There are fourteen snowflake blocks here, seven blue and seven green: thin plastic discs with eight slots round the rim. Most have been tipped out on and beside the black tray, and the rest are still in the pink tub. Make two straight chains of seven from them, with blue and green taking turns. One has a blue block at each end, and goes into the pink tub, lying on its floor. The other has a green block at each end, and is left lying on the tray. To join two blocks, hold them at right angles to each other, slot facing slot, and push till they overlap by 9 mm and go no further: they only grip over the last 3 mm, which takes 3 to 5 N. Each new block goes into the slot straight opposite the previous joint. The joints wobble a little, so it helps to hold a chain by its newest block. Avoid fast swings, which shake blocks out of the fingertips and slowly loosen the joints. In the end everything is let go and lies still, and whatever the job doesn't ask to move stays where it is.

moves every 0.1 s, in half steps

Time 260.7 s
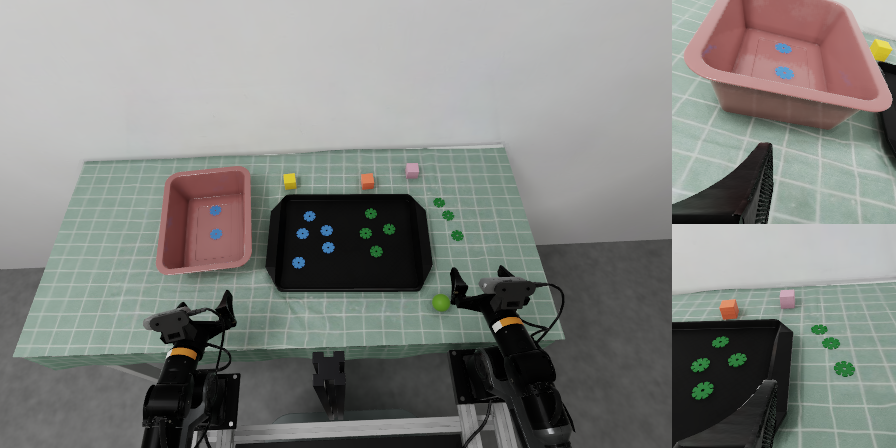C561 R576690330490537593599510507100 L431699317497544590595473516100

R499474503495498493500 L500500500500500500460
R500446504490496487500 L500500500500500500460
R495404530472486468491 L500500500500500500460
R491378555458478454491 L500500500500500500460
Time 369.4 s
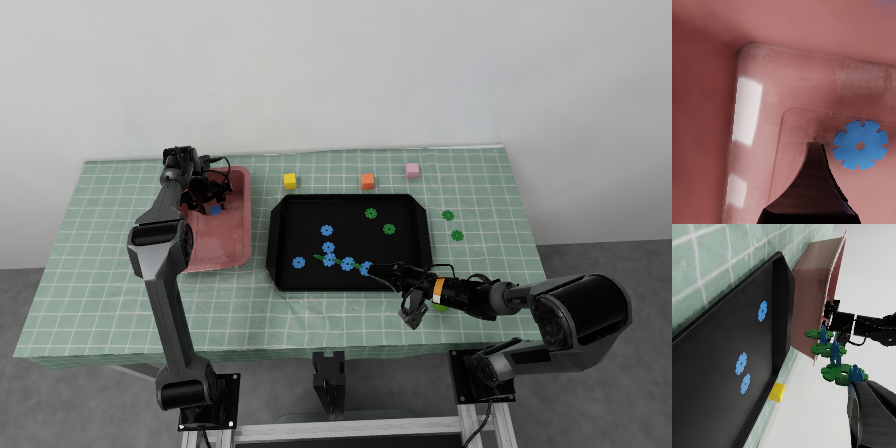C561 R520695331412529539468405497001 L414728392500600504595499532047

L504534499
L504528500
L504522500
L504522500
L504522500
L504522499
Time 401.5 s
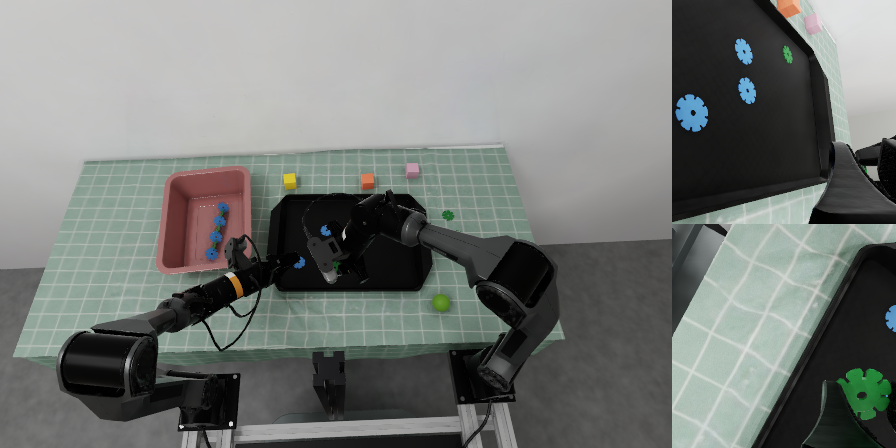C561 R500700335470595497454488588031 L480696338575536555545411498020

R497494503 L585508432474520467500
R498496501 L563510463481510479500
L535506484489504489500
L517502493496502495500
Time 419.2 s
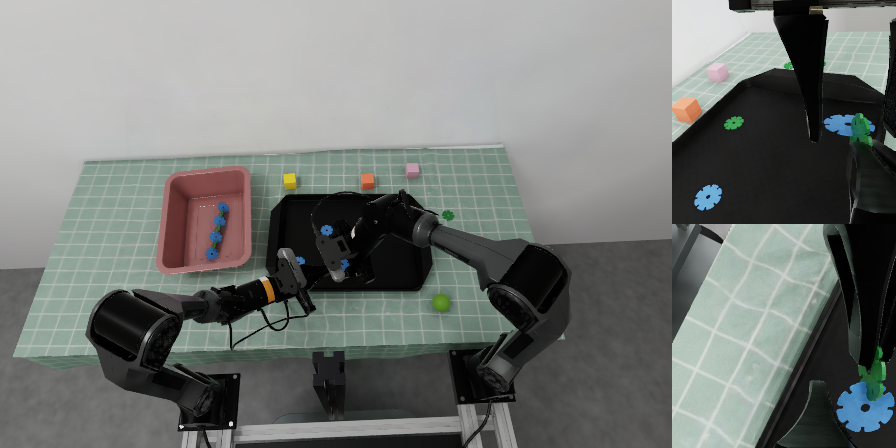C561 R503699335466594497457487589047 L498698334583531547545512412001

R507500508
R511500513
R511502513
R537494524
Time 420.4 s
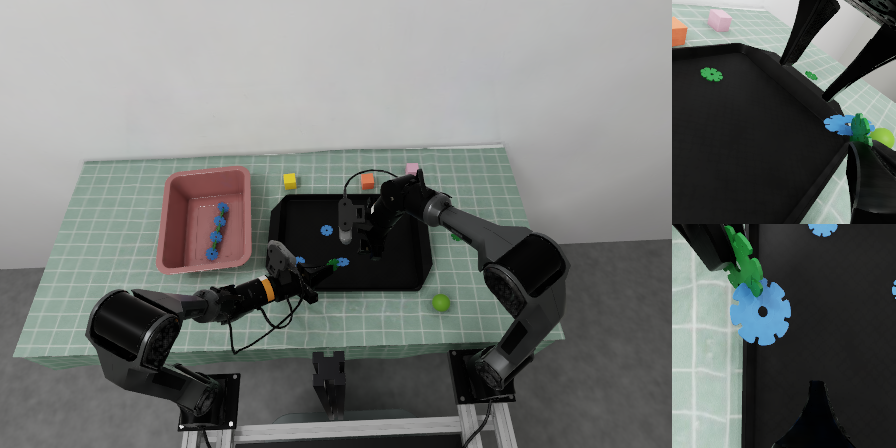C561 R516702353473596505506497600047 L498697334584530546554448434001

R528536588487590488500 L490506495408468452500
R526536589487588488500 L489506494408468452500
R529538585485588489500 L489508494408468452500
R530540581484588487500 L489508494420472460500
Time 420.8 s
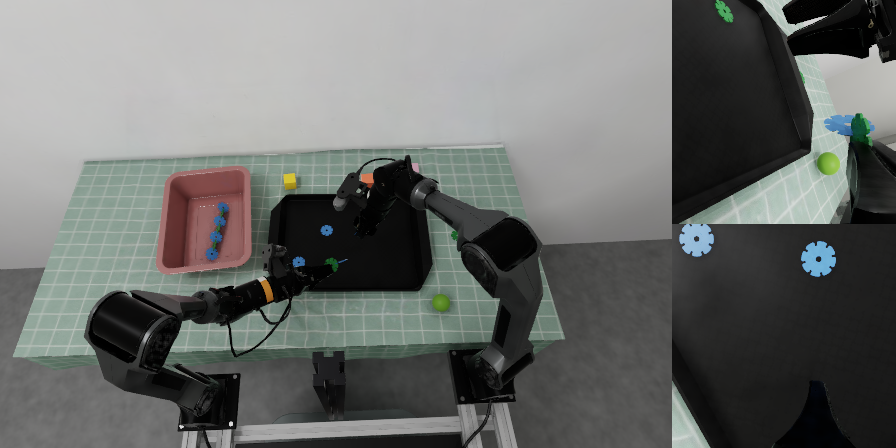C561 R518707368482598510553502585047 L497696334584530545542412479001

R531542578482590488500 L489506494431476467500
R530544576482590486500 L491508495458486480500
R531546574483590485500 L493508492477494492500
R530548566484580487500 L494510491494500500500
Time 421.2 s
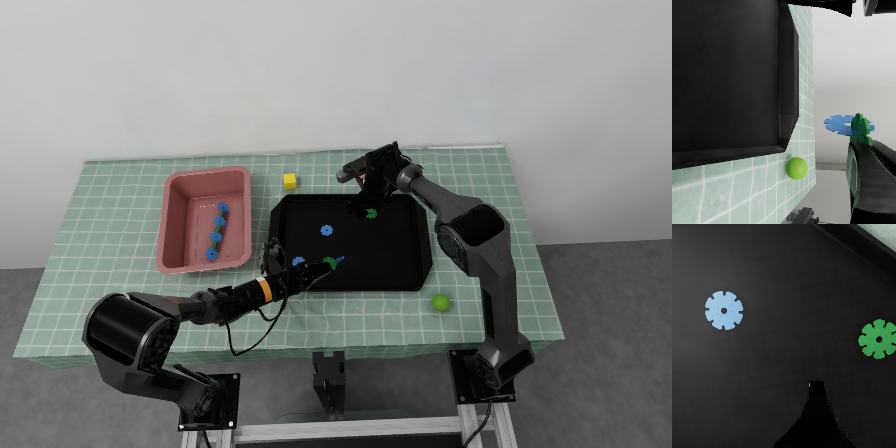C561 R520714382492599507587503549047 L496696335584530546531405504001

R529550557487572488500 L496510491
R525548542490546491500 L496510491
R522546528495524493500 L496508491
R517532515498508494500 L497506493
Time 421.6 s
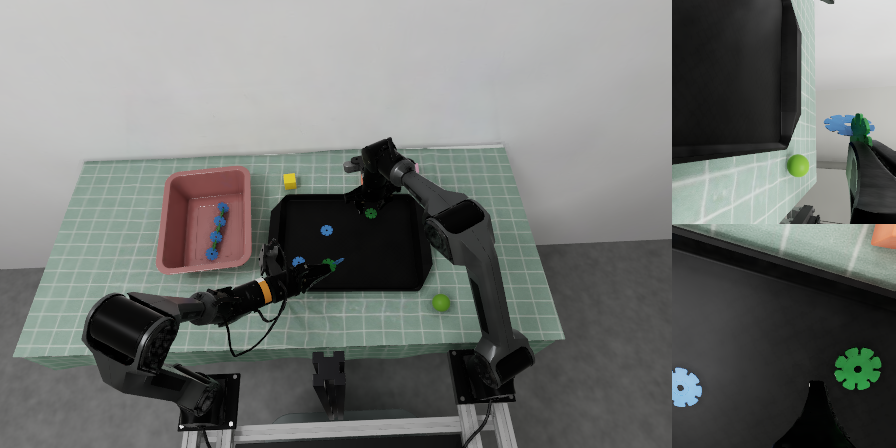C561 R523722389497600504597502526047 L496697334584530546532405505001

R514518508 L499504496
R511506506
R510502505
R510502505
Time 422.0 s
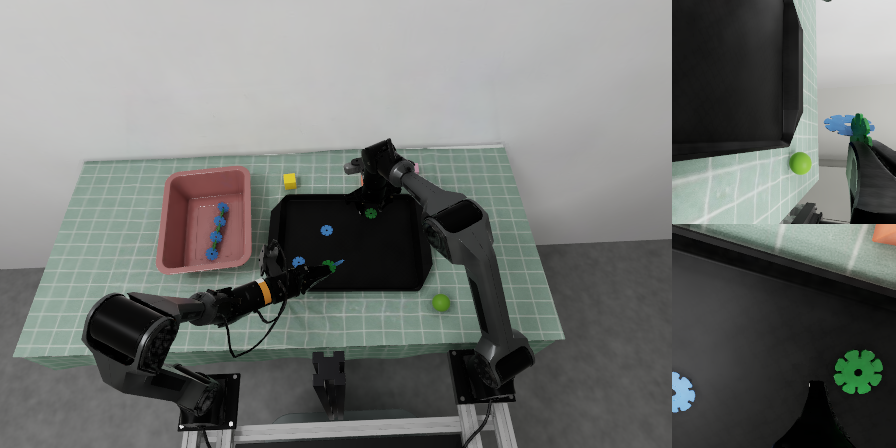C561 R523723389497600503597502525047 L496697333584531545533406504001

R511502506
R509502505
R505502502
hold
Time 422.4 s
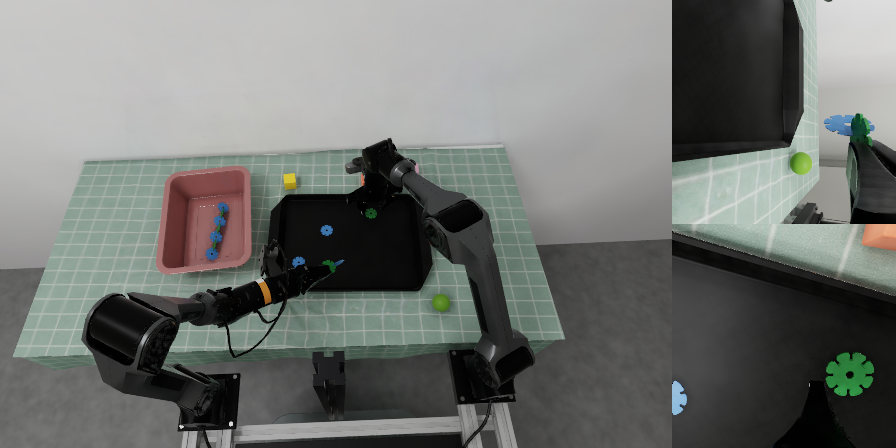C561 R524723389498600504597501525047 L496697333584531545533406504001

hold
hold
R502510499497500499500
R502516499495500498500
R502522499495498498500
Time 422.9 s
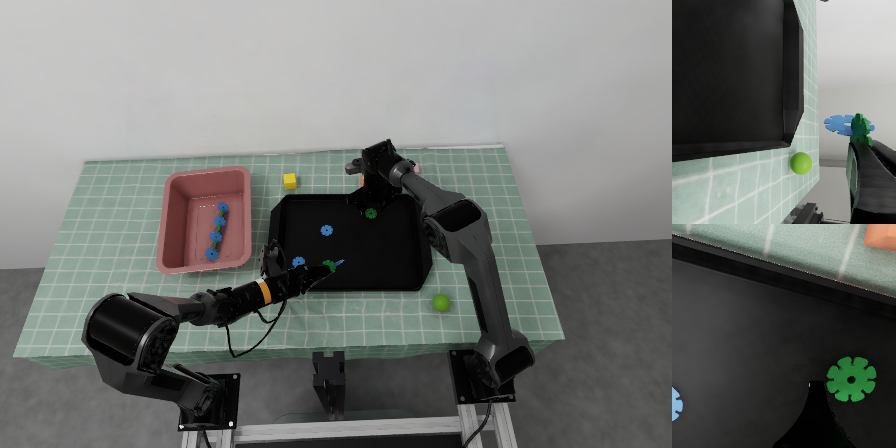C561 R524725390499600503597500525047 L496697333584531545533406504001

R504524499494498496500
R503532497495498498500
R501538497
R501532497
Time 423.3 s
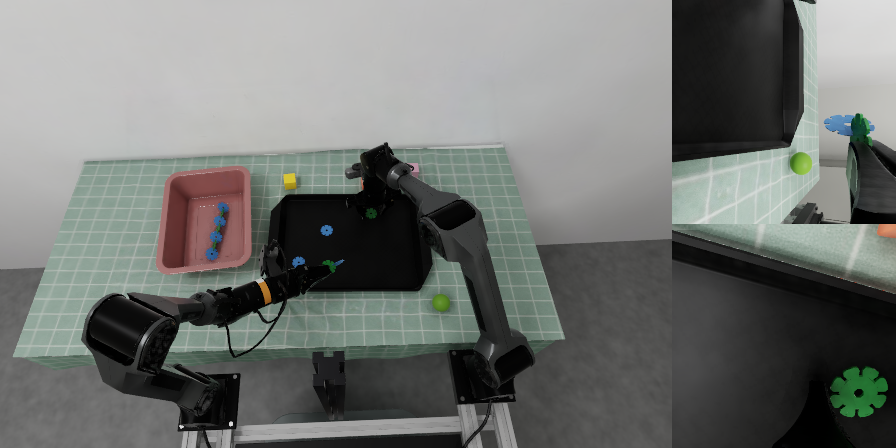C561 R525730389500600500597499525047 L496697333584531545533406504001

R501526497
R501522497
R501524497
R501524497
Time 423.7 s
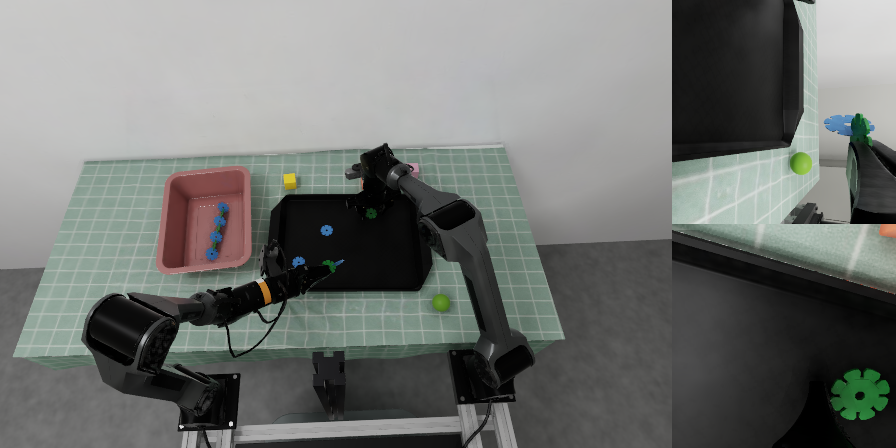C561 R524730389500600501597499525047 L496697333584531545533406504001

R501524497
R501524497500500500477
R501524497500500500477
R502524495497500499489
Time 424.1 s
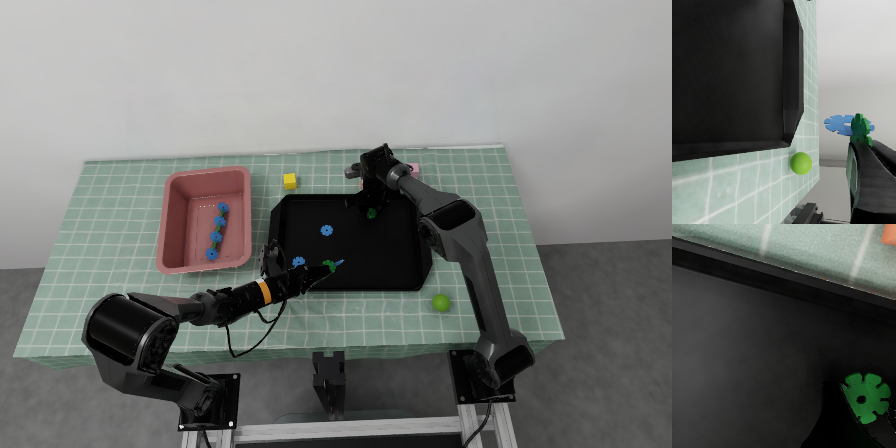C561 R524730390499600502597500525032 L496697333584531545533406504001

R505524491497500497494
R506522493497500497494
R506522493497498497494
R505522491497498497504
R506524493
R506524493
R505524491
R505522491
R506522493
R506522493
R505524491
R506502493
R506482493
R503466480499482498500
R500450468504464500500
R494438451510440505500
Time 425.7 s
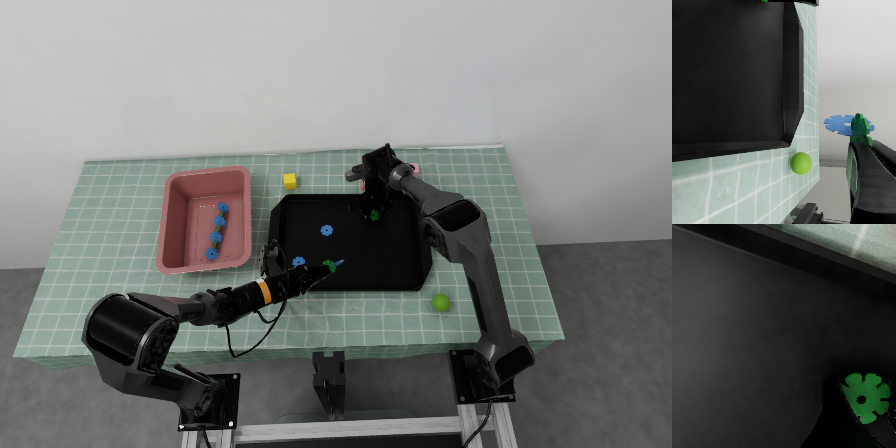C561 R526727386500600501594499535032 L496697333584531545533406504001

R486434441516424509500
R474440435521414511500
R471444432521410511500
R470448430521410511500
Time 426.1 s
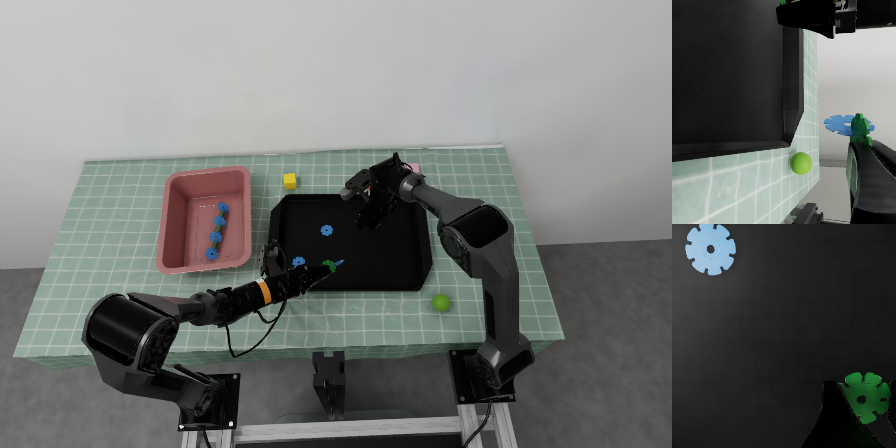C561 R525719375494599508568498573032 L496697333584531545533406504001

R472448429520410512500
R472450427520412512500
R472452427520412514500
R471454426520412514500
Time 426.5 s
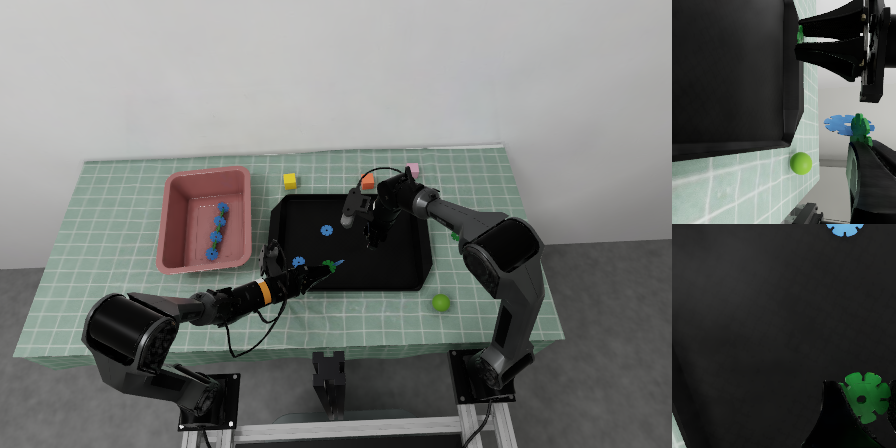C561 R522713363484598511525493597032 L496697333584531545533406504001

R470454424520410512500
R467454423520410512500
R466456423520410512500
R464460430517426511500
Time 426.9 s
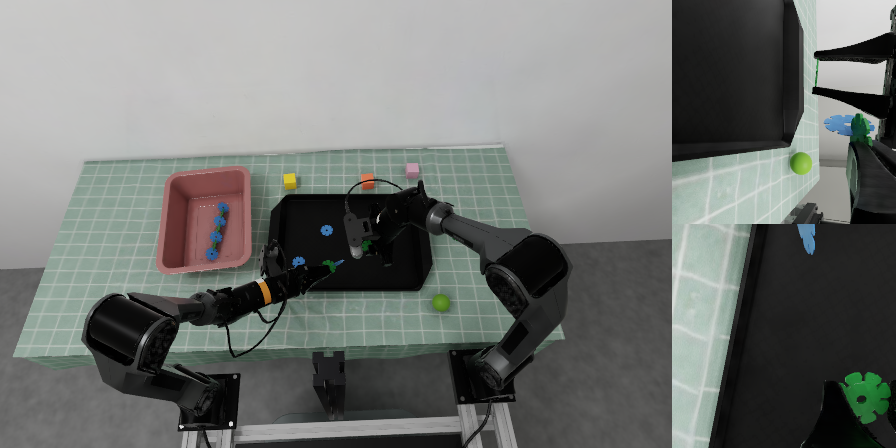C561 R519708351473596509476484596032 L496697333584531545533406504001

R461462440513440510500
R464470456505464507500
R468476467497480503500
R478482476494492502500
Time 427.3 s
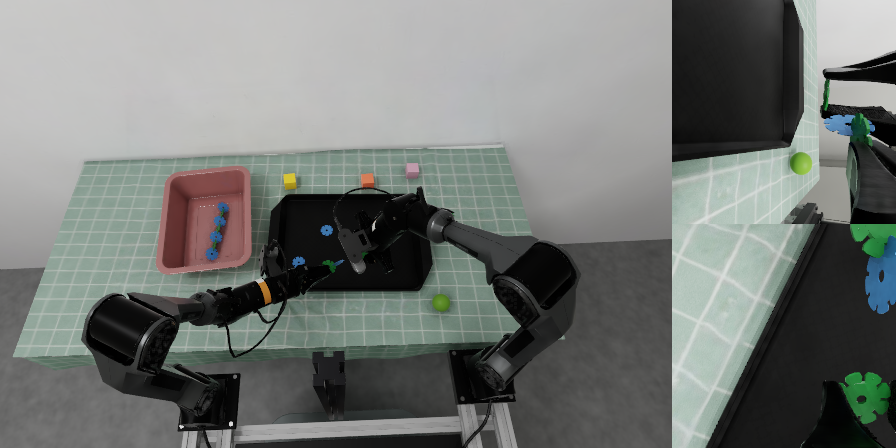C561 R515705345470595507458480588032 L496697333584531545533406504001

R483482485496496501500
R487488490
R491490493
R493490492
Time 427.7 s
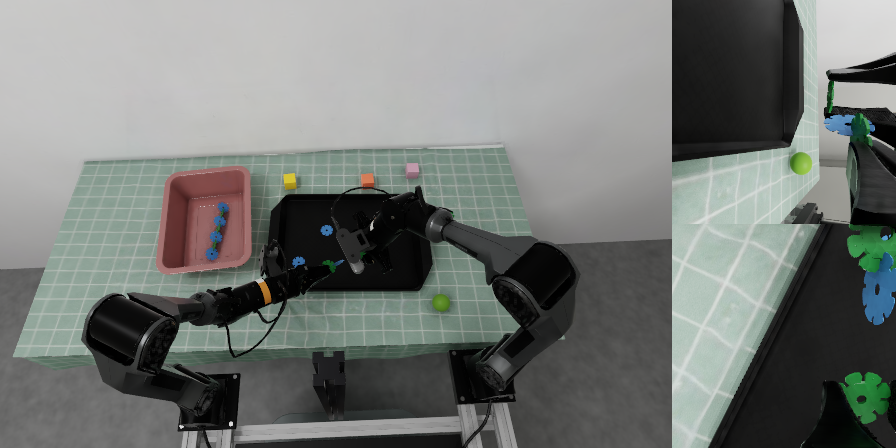C561 R514704344469595506457481588032 L496697333584531545533406504001

R493490492
R493492494
R494494496
R497496499
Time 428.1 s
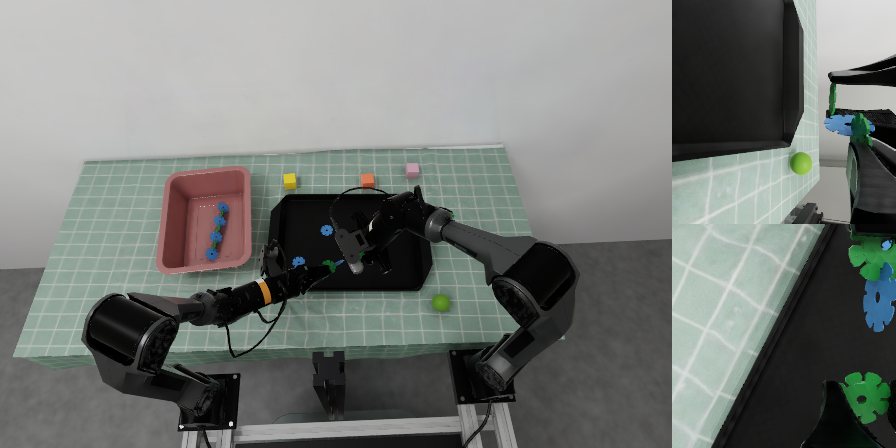C561 R513703344469595505456482588032 L496697333584531545533406504001

R497496499
hold
hold
R495496498500500504500
R490496497498500507500
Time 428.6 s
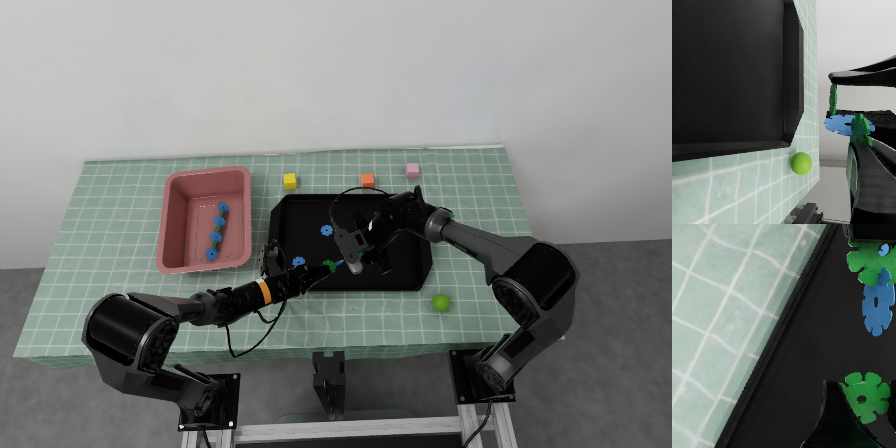C561 R513703343468595504457482589032 L496697333584531545533406504001

R487496494497498510500
R489496494497498510500
R489496494498498505500
R491498495
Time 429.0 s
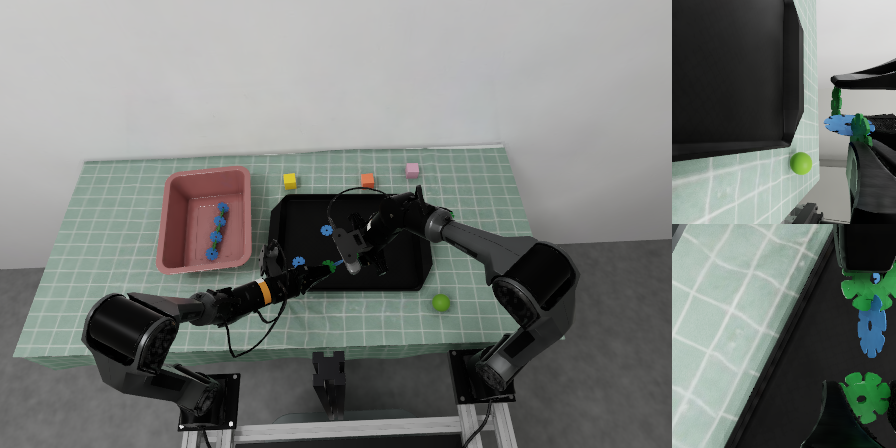C561 R510702342464593502458482589032 L496697333584531545533406504001

R494498496497498499500
R492498497
R492500497
R494504496497498497500
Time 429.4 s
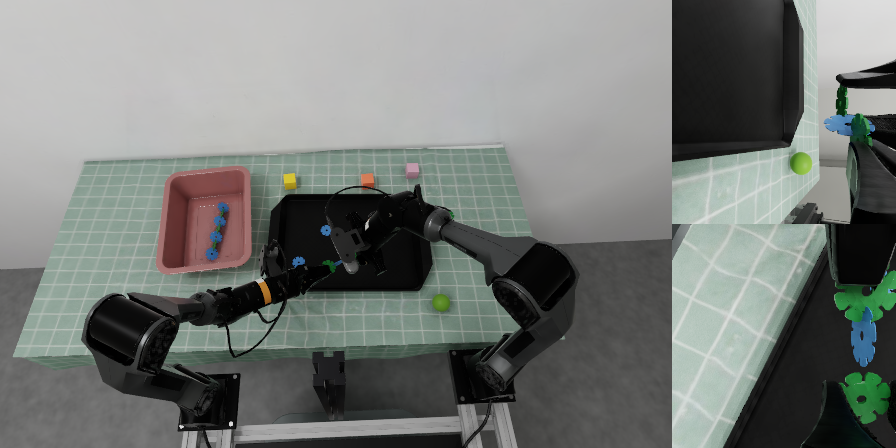C561 R509701342464593502457482589032 L496697333584531545533406504001

R499506496
R501506497
R502508499
R503508501
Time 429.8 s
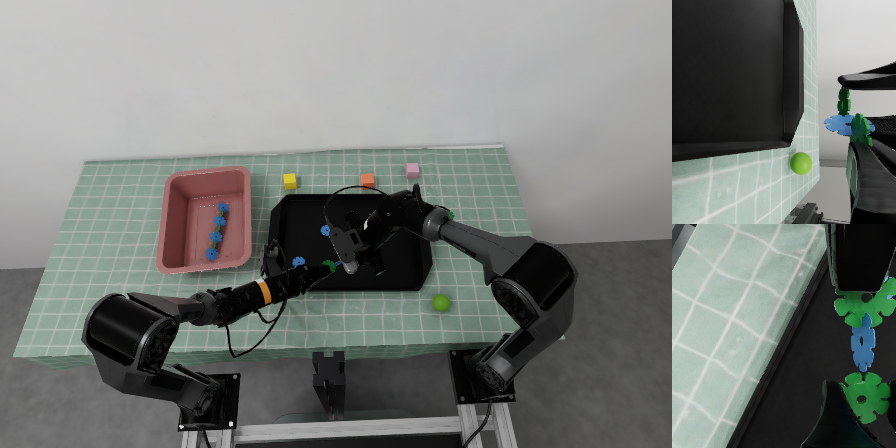C561 R508701341464593501457483589032 L496697333584531545533406504001

R503508501
R503510501
R503508501
R503504501
hold
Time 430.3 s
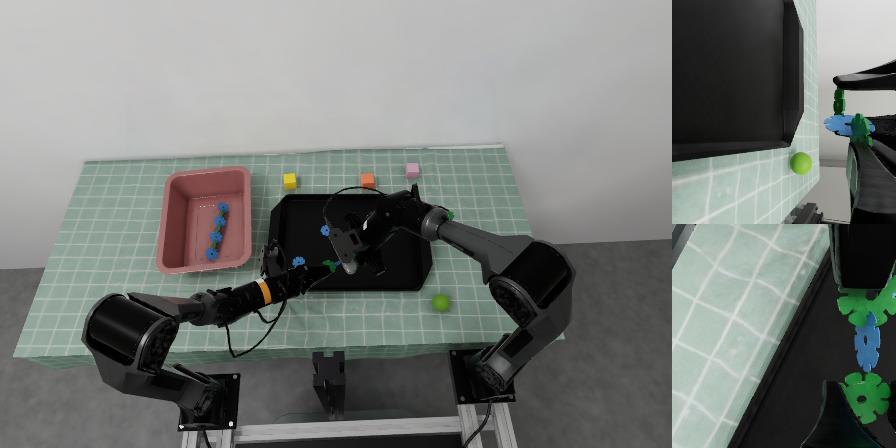C561 R508701341465594500457483589032 L496697333584531545533406504001

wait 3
R499500498
R497500499
R497500497
R495498498
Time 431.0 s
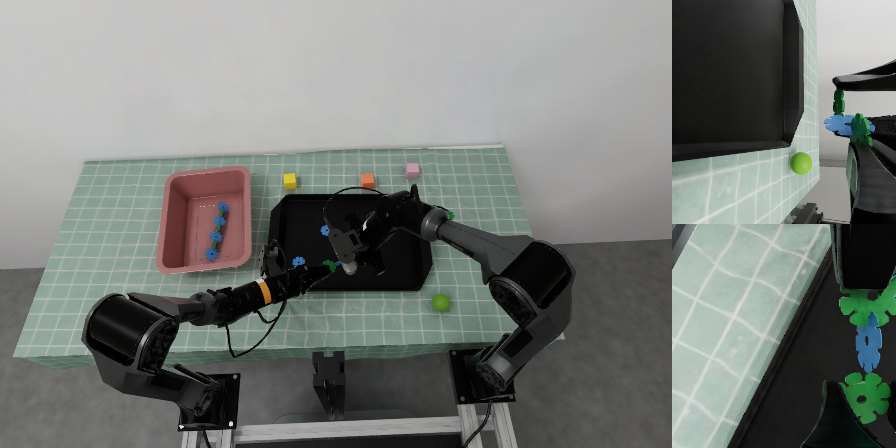C561 R508701341465594500456484588032 L496697333584531545533406504001

R495498498
R495498498
R495498498497500499500
R495498498
